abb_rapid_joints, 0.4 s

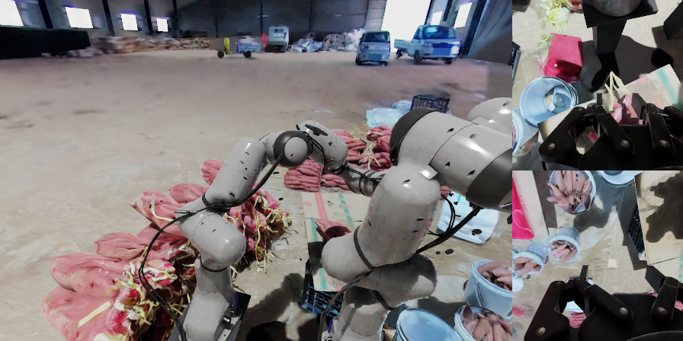R joints -1 -15 -48 -132 2 139 -41, 376 -632 348, 34 -8 -94, 20 98 -1, 89. L joints -28 40 -33 -92 2 109 -47, 281 -311 158, -44 10 -89, 23 97 -1, 51. Camera -520 -73 883, 86 25 -45, 28 -96 0
T_ROB_R: MoveAbsJ [-1.1,-14.8,-48.4,-132.3,1.9,138.7,-40.9], vmax, fine, tool0;
T_ROB_R: g_MoveTo 88.5;
T_ROB_L: MoveAbsJ [-28.5,40.4,-32.9,-92.5,1.9,108.8,-47.3], vmax, fine, tool0;
T_ROB_L: g_MoveTo 50.5;

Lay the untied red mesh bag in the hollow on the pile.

T_ROB_R: MoveAbsJ [-1.1,-14.9,-48.4,-132.4,1.9,138.7,-40.9], vmax, fine, tool0;
T_ROB_L: MoveAbsJ [-29.9,41.5,-31.6,-95.5,3.5,114.1,-48.1], vmax, fine, tool0;
T_ROB_L: g_MoveTo 51.2;
